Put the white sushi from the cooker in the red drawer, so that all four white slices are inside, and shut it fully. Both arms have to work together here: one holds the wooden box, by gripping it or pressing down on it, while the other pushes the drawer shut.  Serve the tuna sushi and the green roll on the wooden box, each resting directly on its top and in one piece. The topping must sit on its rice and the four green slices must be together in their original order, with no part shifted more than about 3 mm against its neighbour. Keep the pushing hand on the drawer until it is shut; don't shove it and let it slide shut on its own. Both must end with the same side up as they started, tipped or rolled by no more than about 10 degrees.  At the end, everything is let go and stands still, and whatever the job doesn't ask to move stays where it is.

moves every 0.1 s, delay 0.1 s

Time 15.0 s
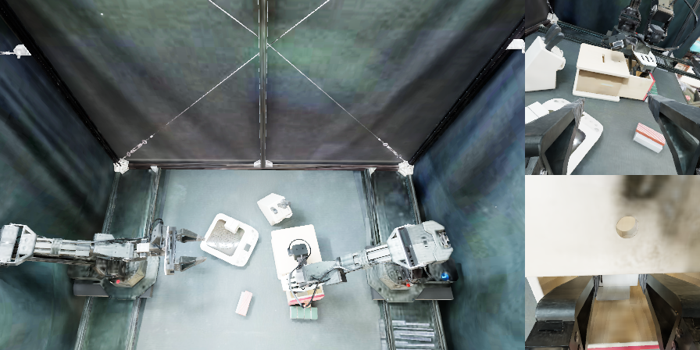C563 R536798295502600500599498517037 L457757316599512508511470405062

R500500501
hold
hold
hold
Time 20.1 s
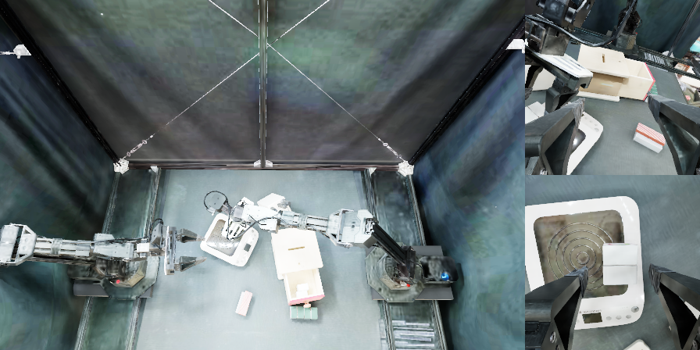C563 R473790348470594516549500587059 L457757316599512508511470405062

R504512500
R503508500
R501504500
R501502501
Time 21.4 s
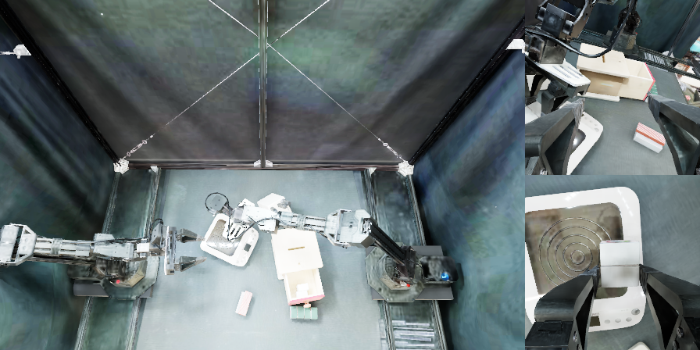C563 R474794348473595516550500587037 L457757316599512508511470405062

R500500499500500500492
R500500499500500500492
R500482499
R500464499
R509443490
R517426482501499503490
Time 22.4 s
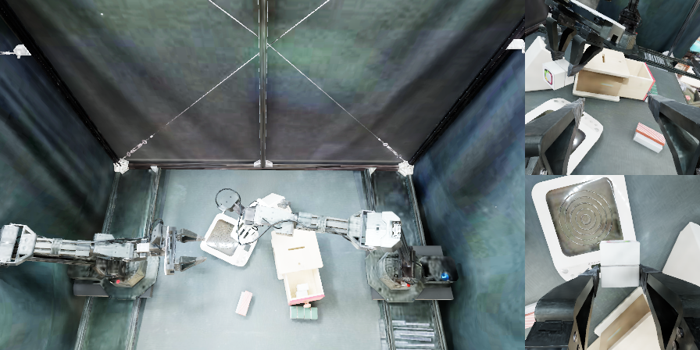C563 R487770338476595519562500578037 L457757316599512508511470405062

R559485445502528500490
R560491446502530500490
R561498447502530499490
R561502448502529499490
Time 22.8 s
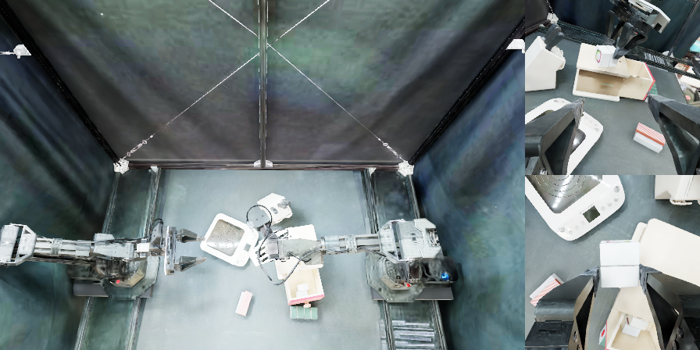C563 R508766318485595527588500548037 L457757316599512508511470405062

R560509449502525499490
R559513450502521499490
R548517460502511498490
R538521469502502498490
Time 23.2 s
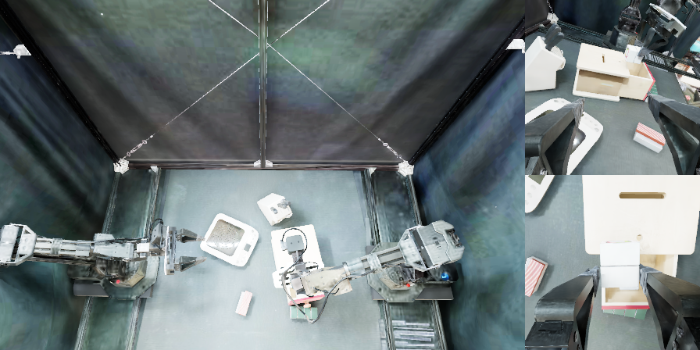C563 R528769301494595532598500518037 L457757316599512508511470405062

R521515485
R510507494
R504502500
R502501501
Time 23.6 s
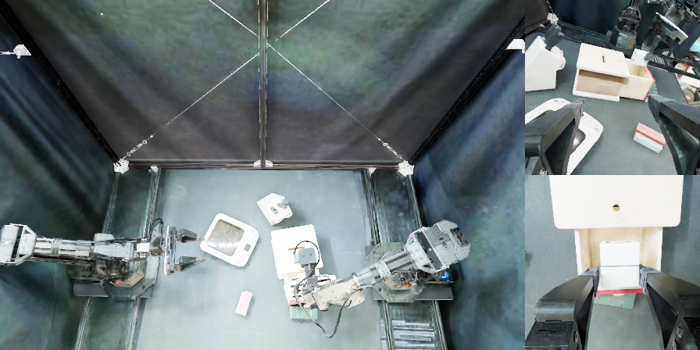C563 R535772295496595532599499516037 L457757316599512508511470405062

R503502501
R502501501
hold
hold
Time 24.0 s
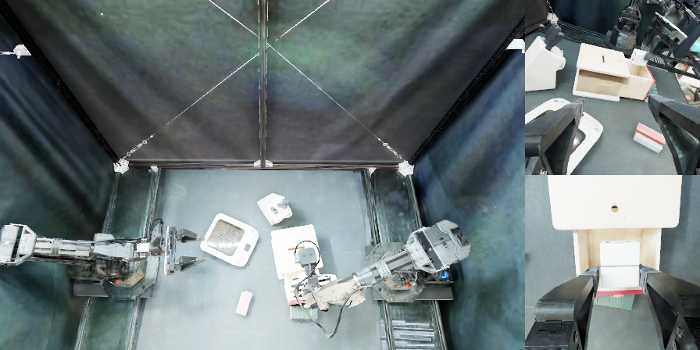C563 R535773295496594533599499517037 L457757316599512508511470405062

hold
hold
hold
hold
R502513500 L515497502502500505460
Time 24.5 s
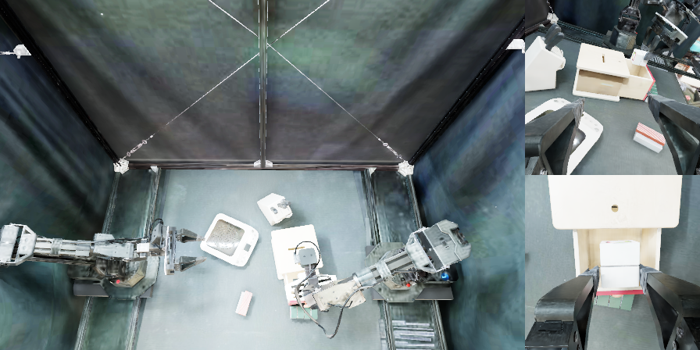C563 R535773295496594533599498517037 L457757316599512508511470405062

R503526499 L529495504504501511460
R502535499 L552491507507501518460
R501540499 L565490511509502522471
R500534501 L573496513509503525484
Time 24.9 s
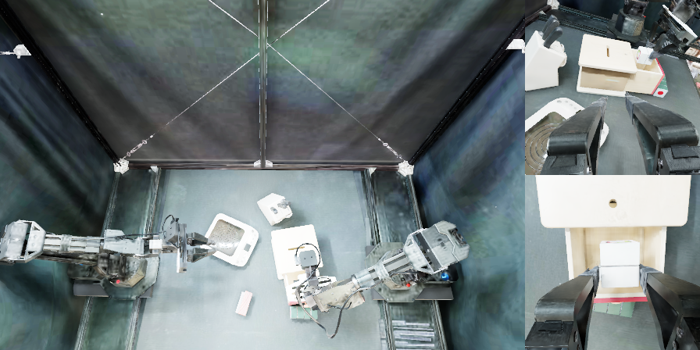C563 R536780295495594533599499517037 L468757318595529508515477404008

R500528502 L574501515509503525500
R498516509 L571507518509504525500
R497507515 L568511519508504525500
R497503520 L553511516506503520500
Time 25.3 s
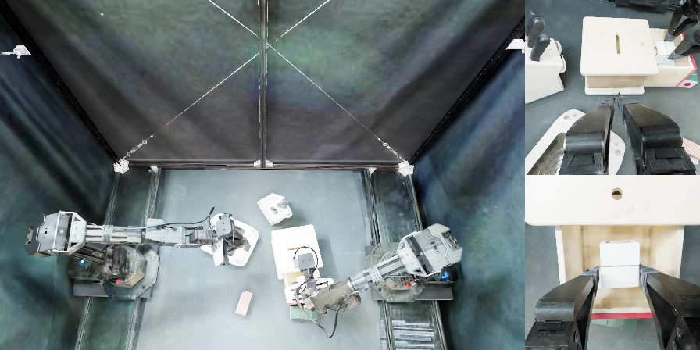C563 R535788295494594533598500518037 L492761323581558508516492402000

R497502523 L540508513505503515500
R497502519 L523499508504502507500
R498501515 L512492504
R500506509 L506487502
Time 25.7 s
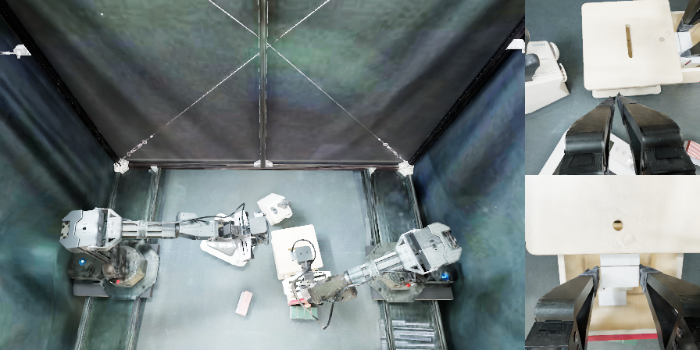C563 R534788301495594533598499518037 L504767327568573509514500401000

R502512504 L505487501500500497500
R502518503 L504487501500500497500
R502523503 L504486501500500496500
R500524503 L503489501
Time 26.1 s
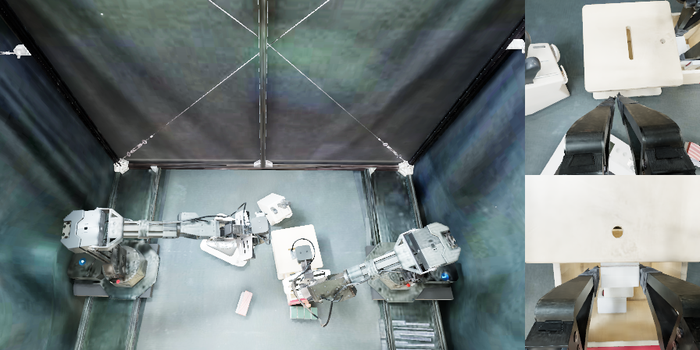C563 R534791302495594533598499518037 L504767327568573509514500401000

R499524504 L502490501
R500516504 L502492500
R501510503 L501495500
R501506504 L501496500
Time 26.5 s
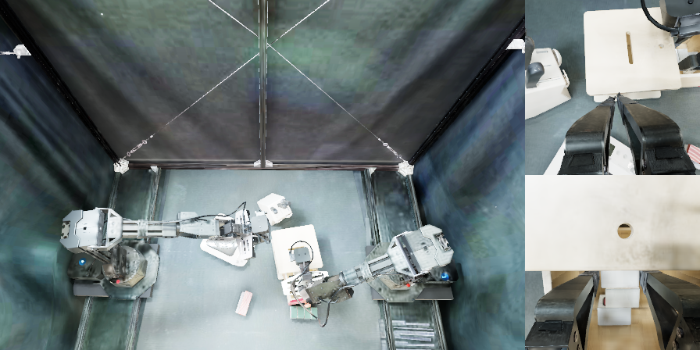C563 R534797302494594533598499519037 L505765327569571509514500401000

R502505504
R502504504
R501504504
R502503503
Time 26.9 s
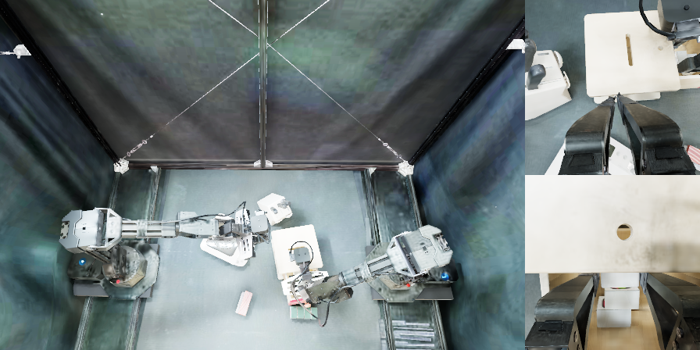C563 R534797302495594533598499518037 L505764327570571509514500401000

R501502502
hold
hold
hold
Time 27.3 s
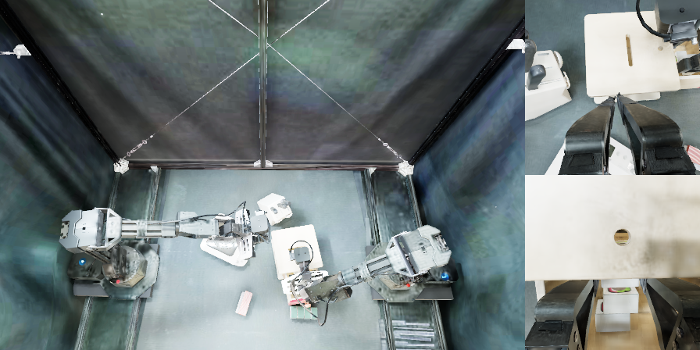C563 R534798303496594534598498518037 L505764327570571509514500401000

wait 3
R500500500500500500514
R500500500500500500507
hold
hold
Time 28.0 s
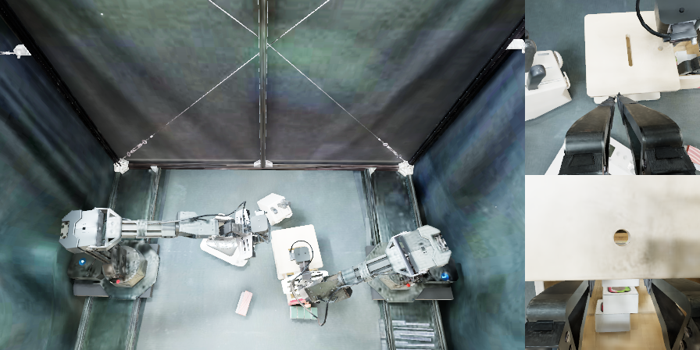C563 R534798303496594533598498517044 L505764327570571509514500401000

hold
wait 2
R499490499
R498480498
R498463491
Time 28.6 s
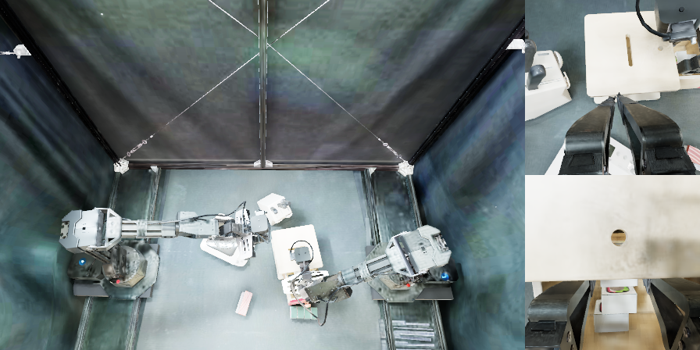C563 R535798303497594534599497517043 L505764327570571509514500401000

R497451484
R500442471505499503460 L517509503500500506500
R503437460510498504460 L534518506499500511500
R506446445515497504472 L539531506498500514500
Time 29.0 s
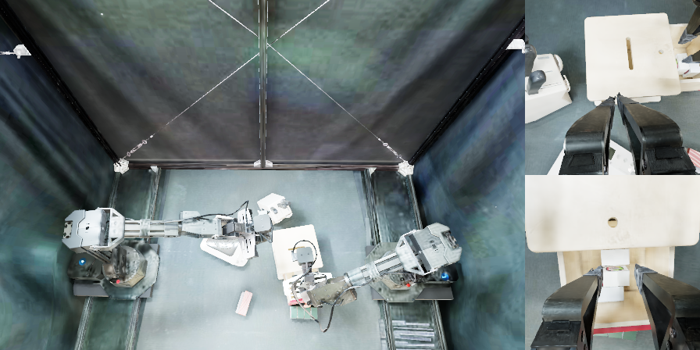C563 R535785300498593536599496514029 L507764328569571509514500401000

R508456438518497505491 L537537507498500515500
R508497444519497505500 L523532505499500510500
R507533455520497504500 L509526503499500505500
R503551474517498503500 L502521502
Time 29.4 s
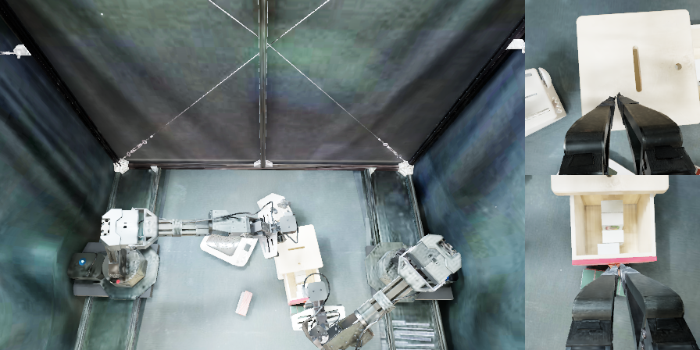C563 R539775279493582557599498515000 L519775329557582508513500401000

R500554486514498503500 L500519502
R498540493509498502500 L498516501
R500528496506498501500 L496513501
R501513497503498501500 L496510501
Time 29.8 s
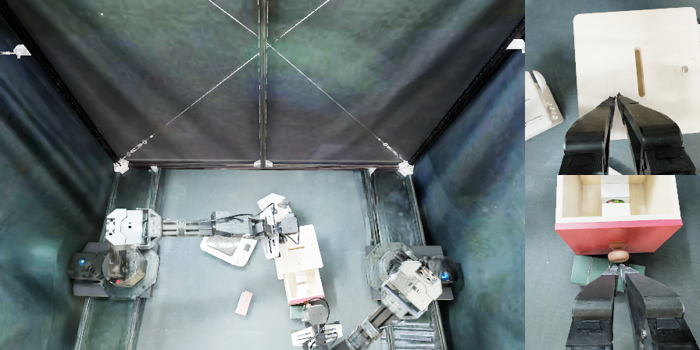C563 R539792275491572568599499515000 L521778330558581508513500401000

R501505497 L495510501
R502499498 L495510501
R502499498 L496508501
R502498497 L497507500
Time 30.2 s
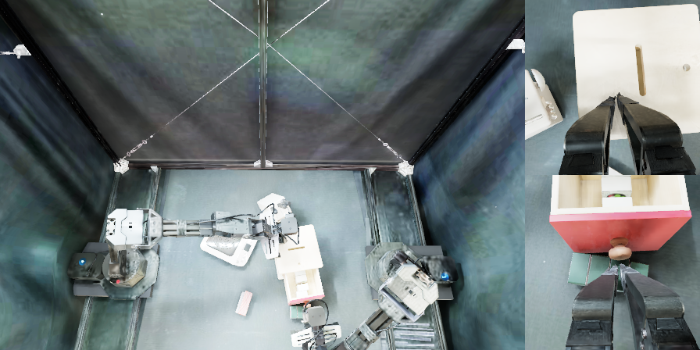C563 R539794275490571569599499515000 L521779330558581507513500401000

R501498497 L498504500
R501498497 L498502499
L499502500
hold
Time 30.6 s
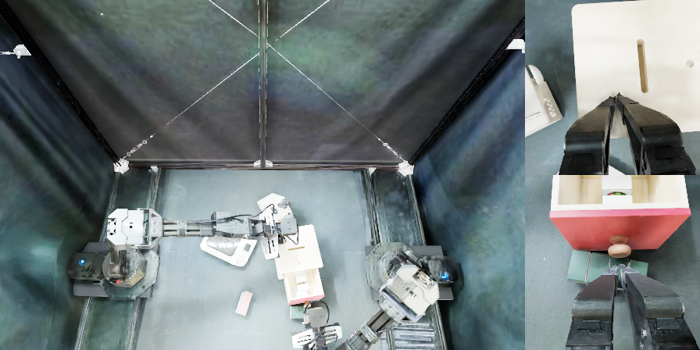C563 R539794274489571569599499517000 L520780330557582507513500401000

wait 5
L500504500
L500508500
L500508500
L499507500
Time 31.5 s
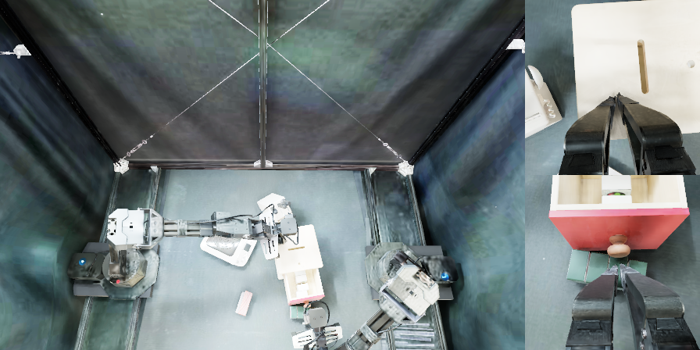C563 R539794274489571570599499517000 L520781330558581507513500401000

L498508500
L498506500
L498507500
L498507499
L498507500
L498507500
L498507500
R499502506 L498507500
R498504510 L498507500
R497504517 L498507500
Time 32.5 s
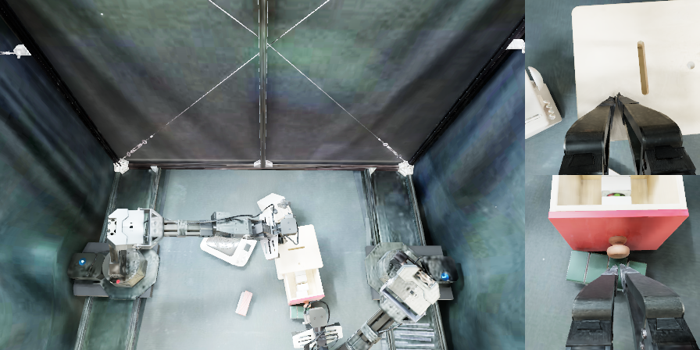C563 R539794274488571570598499518000 L520781330558581507513500401000

R495503522 L498507499
R494502527 L498507500
R494502529 L498507500
R494501530 L498507499
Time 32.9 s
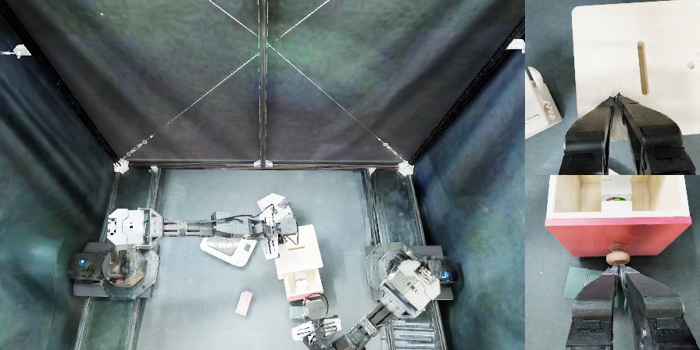C563 R538795280488571569598500518000 L520781330558581507513500401000

R494501530 L498507500
R495502530 L498507499
R494501530 L498507500
R495501530 L498507500
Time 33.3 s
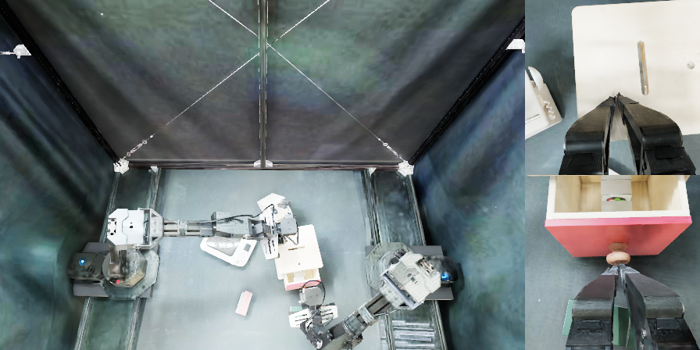C563 R537795289488571569598500517000 L520781330558581507513500401000

R495501529 L498507500
R495501524 L498507500
R497502520 L498507500
R497502517 L498507499
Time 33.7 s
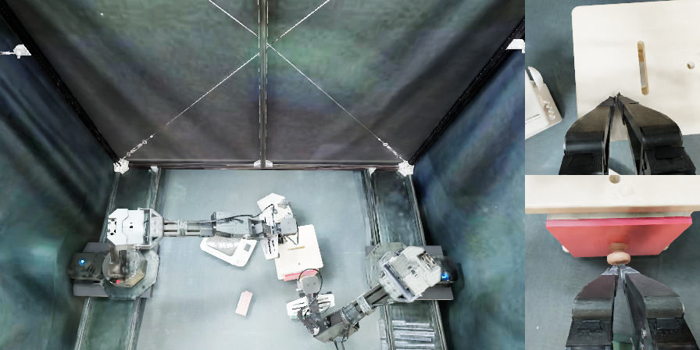C563 R535795297488571569599500517000 L520781330558581507513500401000

R498502516 L498507500
R498502512 L498507499
R499501508 L498507500
R500502506 L498507499
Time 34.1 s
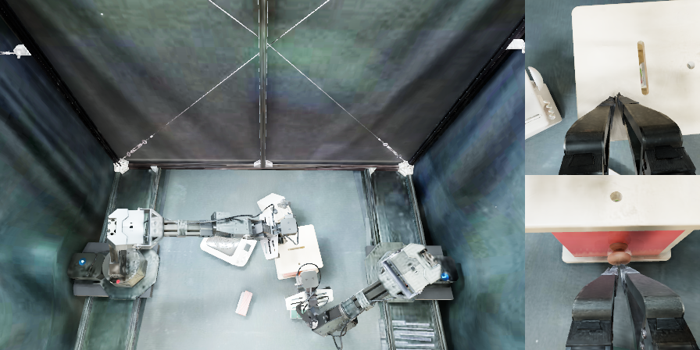C563 R535795300488571569599500517000 L520781330558581507513500401000

R500501505 L498507500
R500502505 L498507500
R500502505 L498507500
R500502504 L498507500
R500502502 L498507499
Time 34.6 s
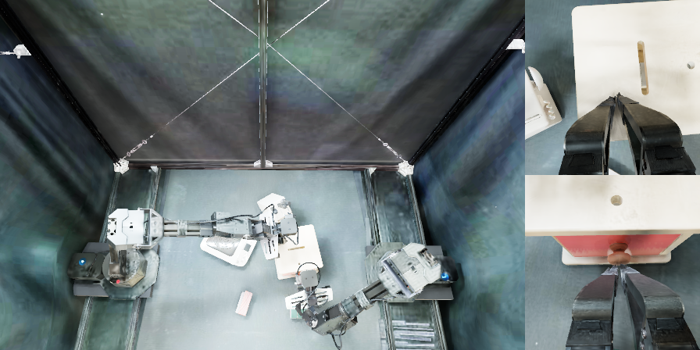C563 R535795301488571569599500517000 L520781330558581507513500401000

R501501501 L498507500
L498507499
L498507500
R500501503 L498507499
R500501506 L498507500
R499501505 L498507499
R500500505 L498507500
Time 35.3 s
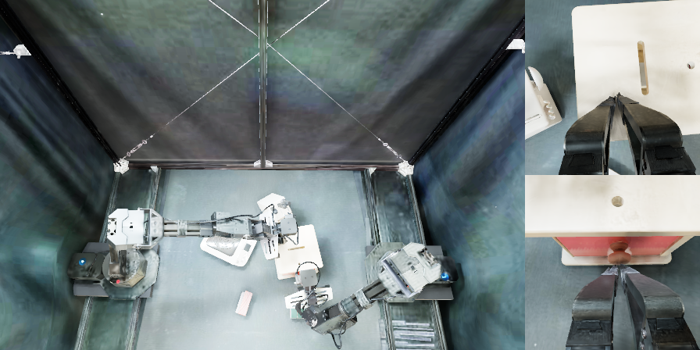C563 R534795301488571569598500518000 L520781330558581507513500401000

R500500505 L498507500
R500500505 L498507500
R500500505 L498507500
R500500505 L498507499
R500500505 L498507499
R500500505 L498507499
R501493497500498499500 L498507500
R502487488499494498500 L498507499
R502474482496482496540 L497493499500498502500
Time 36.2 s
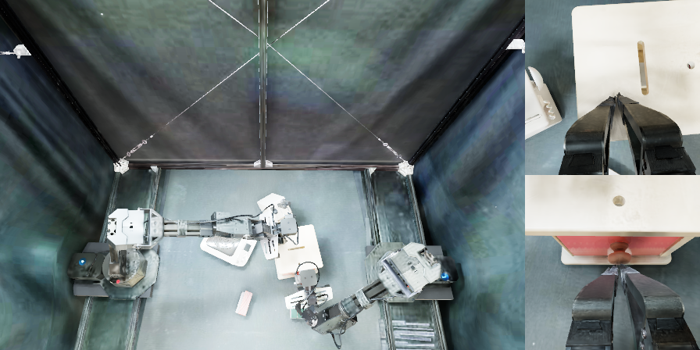C563 R535795301488572569598498520000 L520781330558581507513500401000

R502464476494471494540 L497480499500497502500
R501463471492464494540 L485476482498488503540
R501467470491463493530 L476473463497479502540
R501475467490463493517 L471481447498475502540
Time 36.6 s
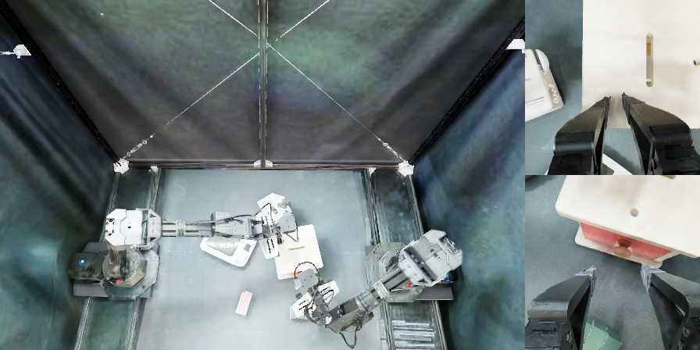C563 R535784296474578557585491551048 L516779329552584512526498404020

R500482464490463493507 L467494442499474503530
R499495462490463494500 L466504448499471504516
R499506461490463493500 L466508453499470504506
R498518464490463493500 L467510455499470504500
